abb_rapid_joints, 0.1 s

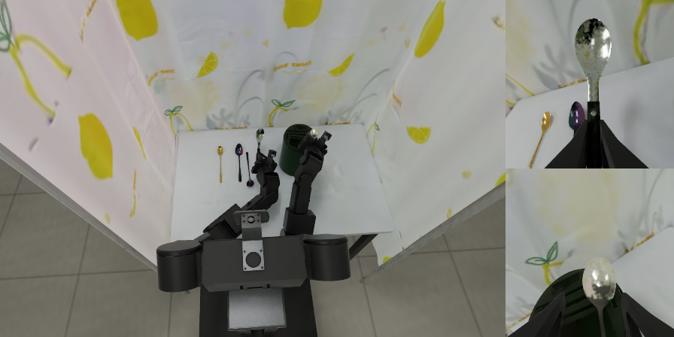R joints -24 -7 -9 -107 -2 -22 54, 537 -273 246, 93 -23 -30, -34 -84 -43, 51. L joints 29 12 -52 63 -24 50 -47, 549 -50 114, 95 20 -22, 10 -91 -40, 11. Camera -198 -1 1287, 50 -1 -87, -5 -100 -2
T_ROB_R: MoveAbsJ [-23.9,-7.1,-9.3,-107.4,-2.0,-21.9,53.8], vmax, fine, tool0;
T_ROB_R: g_MoveTo 50.7;
T_ROB_L: MoveAbsJ [29.4,11.8,-52.1,62.7,-23.6,50.4,-46.6], vmax, fine, tool0;
T_ROB_L: g_MoveTo 10.8;

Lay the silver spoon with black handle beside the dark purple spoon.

T_ROB_R: MoveAbsJ [-23.6,-6.3,-8.7,-107.4,-2.0,-22.9,54.1], vmax, fine, tool0;
T_ROB_R: g_MoveTo 51.2;
T_ROB_L: MoveAbsJ [30.2,12.0,-50.5,63.7,-16.7,49.4,-47.8], vmax, fine, tool0;
T_ROB_L: g_MoveTo 0.0;
